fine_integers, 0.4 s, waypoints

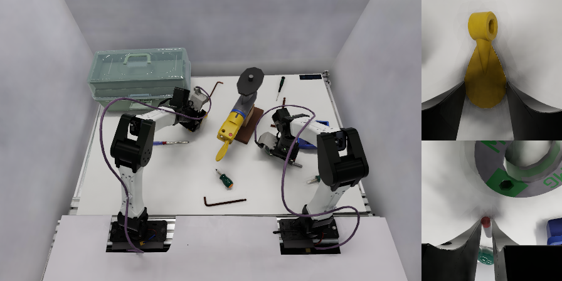R 265 -282 17, -3 -6 -100, 89 -45 0, 13. L 459 117 19, 47 -41 -78, -66 -75 0, 52. Camera -167 25 946, 50 2 -87, -1 -100 -2
26450,-28220,1684,26414,16288,-879,1251,45905,11668,1896,25943,-9703,9015,5189

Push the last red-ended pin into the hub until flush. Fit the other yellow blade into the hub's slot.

26758,-26520,6363,26890,16599,698,0,42753,11945,5876,25821,-9818,8982,1036
